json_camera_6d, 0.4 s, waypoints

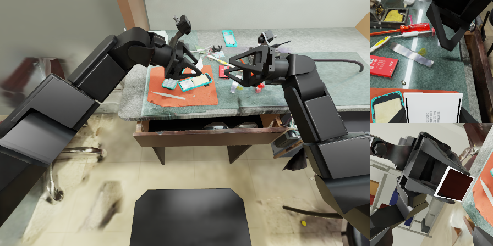R 126 -153 406, -99 -9 6, 6 9 99, 64. L 35 -162 441, 89 18 43, 8 85 -52, 39. Base. Camera 429, 0 -49 -87
{"right": {"position": [0.126, -0.153, 0.406], "rotation": [0.098, -0.991, 0.088, 0.056, 0.094, 0.994], "gripper": 0.064}, "left": {"position": [0.035, -0.162, 0.441], "rotation": [0.458, -0.490, -0.741, 0.077, 0.853, -0.516], "gripper": 0.039}, "base": [0.000, 0.000, 0.000]}

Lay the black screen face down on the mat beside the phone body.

{"right": {"position": [0.162, -0.143, 0.383], "rotation": [0.150, -0.973, -0.173, 0.121, -0.156, 0.980], "gripper": 0.066}, "left": {"position": [0.044, -0.156, 0.452], "rotation": [0.691, -0.441, -0.573, 0.117, 0.850, -0.513], "gripper": 0.034}, "base": [0.000, 0.000, 0.000]}
